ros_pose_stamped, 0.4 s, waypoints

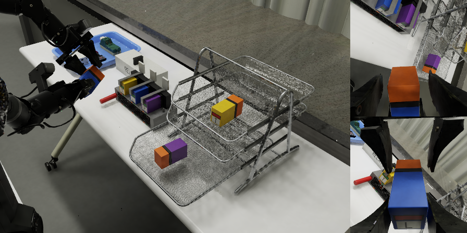R 299 -10 200, 90 41 -15, 41 -65 64, 36. L 344 31 220, 39 -52 -76, 38 -66 65, 59. Camera 4 -789 704, 49 63 -61, 79 -61 1
right_pose: {position: {x: 0.2993, y: -0.0099, z: 0.2002}, orientation: {x: 0.640, y: 0.408, z: 0.645, w: 0.088}}
right_gripper: {position: 0.0359}
left_pose: {position: {x: 0.3444, y: 0.0312, z: 0.2205}, orientation: {x: 0.902, y: 0.256, z: 0.125, w: 0.326}}
left_gripper: {position: 0.0593}

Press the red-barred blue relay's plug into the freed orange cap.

right_pose: {position: {x: 0.2989, y: -0.0103, z: 0.1993}, orientation: {x: 0.641, y: 0.408, z: 0.644, w: 0.088}}
right_gripper: {position: 0.0195}
left_pose: {position: {x: 0.3319, y: 0.0493, z: 0.2388}, orientation: {x: 0.904, y: 0.261, z: 0.123, w: 0.317}}
left_gripper: {position: 0.0599}
